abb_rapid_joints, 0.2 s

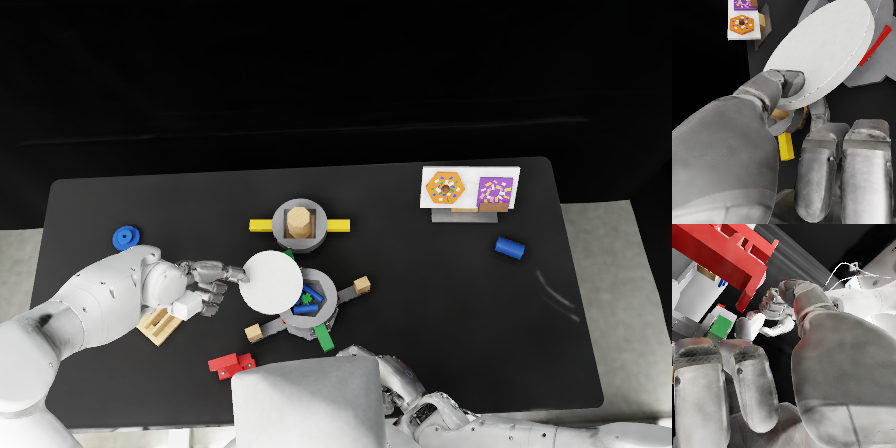R joints 35 -69 3 125 -78 -47 1, 262 -38 113, 13 93 -33, -95 21 21, 40, tips -59 -67 200, -54 -115 198, -30 -76 98, -10 -80 91, 9 -86 81. L joints 126 -35 -63 92 40 7 -24, 456 115 161, -11 -94 -31, 6 31 -95, 8, tips -41 87 188, -41 103 188, -25 80 97, -5 82 92, 13 87 82. Camera 69 -34 1240, 41 -3 -91, -10 -99 -2
T_ROB_R: MoveAbsJ [34.6,-68.6,2.6,125.4,-77.5,-46.9,1.0], vmax, fine, tool0;
T_ROB_R: g_MoveTo 39.5;
T_ROB_R: Set_thumb [-58.7,-66.6,199.6];
T_ROB_R: Set_index [-53.6,-115.3,198.4];
T_ROB_R: Set_middle [-30.0,-75.9,98.0];
T_ROB_R: Set_ring [-9.8,-79.9,91.5];
T_ROB_R: Set_little [9.1,-86.0,81.1];
T_ROB_L: MoveAbsJ [125.7,-35.0,-63.2,91.7,39.9,7.1,-23.8], vmax, fine, tool0;
T_ROB_L: g_MoveTo 8.0;
T_ROB_L: Set_thumb [-41.0,86.9,187.7];
T_ROB_L: Set_index [-41.3,102.7,188.2];
T_ROB_L: Set_middle [-24.8,79.9,96.5];
T_ROB_L: Set_ring [-5.0,82.0,91.7];
T_ROB_L: Set_little [13.4,87.2,81.7];

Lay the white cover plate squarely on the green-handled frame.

T_ROB_R: g_MoveTo 42.2;
T_ROB_R: Set_thumb [-58.6,-66.9,199.5];
T_ROB_R: Set_index [-53.4,-114.8,198.3];
T_ROB_R: Set_middle [-30.0,-75.8,98.1];
T_ROB_L: MoveAbsJ [115.5,-38.7,-61.2,93.1,49.2,13.2,-17.2], vmax, fine, tool0;
T_ROB_L: g_MoveTo 0.0;
T_ROB_L: Set_thumb [-41.1,86.8,187.8];
